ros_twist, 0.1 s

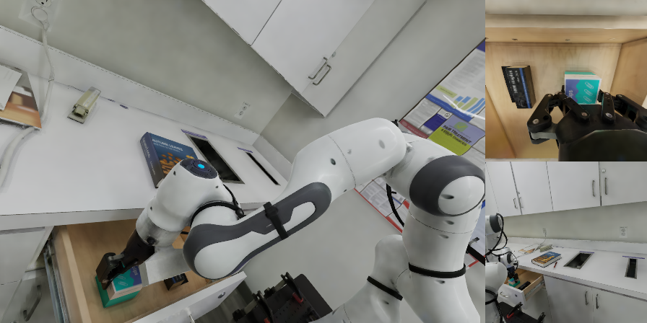R 413 432 -124, -1 0 -100, 3 100 0, 70. Camera 167 750 404, 48 -83 -30, -59 -56 58

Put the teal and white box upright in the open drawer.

twist: {linear: {x: 0.015, y: 0.013, z: 0.010}, angular: {x: 0.00, y: 0.00, z: 0.00}}
gripper: {position: 0.087}
